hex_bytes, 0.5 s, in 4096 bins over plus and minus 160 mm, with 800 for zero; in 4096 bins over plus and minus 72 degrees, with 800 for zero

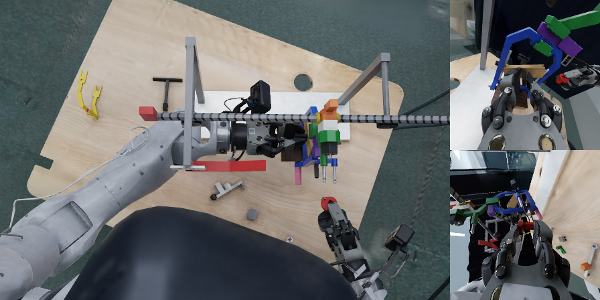R 217 905 23, -23 29 93, 7 96 -28, 30. L 157 910 171, 100 3 -1, 1 -50 -87, 8. Camera 1092, 0 99 16, 100 0 0

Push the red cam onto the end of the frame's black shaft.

800800800800800800FFF78B7BD80D80B820A03FFF
